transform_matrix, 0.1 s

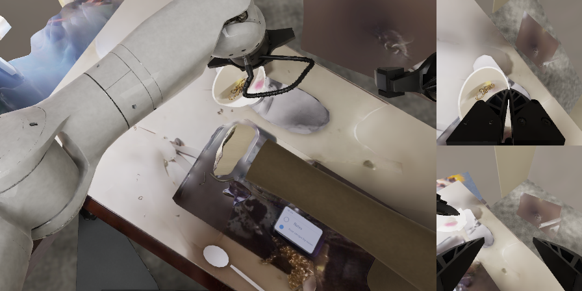R 464 -322 213, 54 14 -83, 23 -97 -1, 89. L 527 -101 106, 19 -29 -94, 22 -92 33, 5. Camera 159 -3 861, 27 -3 -96, 0 -100 3
right matrix: 0.807 0.230 0.545 0.464 0.185 -0.973 0.137 -0.322 0.561 -0.010 -0.827 0.213; gripper: 0.089
left matrix: 0.956 0.222 0.189 0.527 0.271 -0.918 -0.289 -0.101 0.110 0.327 -0.939 0.106; gripper: 0.005

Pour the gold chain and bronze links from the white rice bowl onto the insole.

left matrix: 0.953 0.242 0.180 0.520 0.289 -0.906 -0.311 -0.125 0.088 0.348 -0.933 0.105; gripper: 0.000
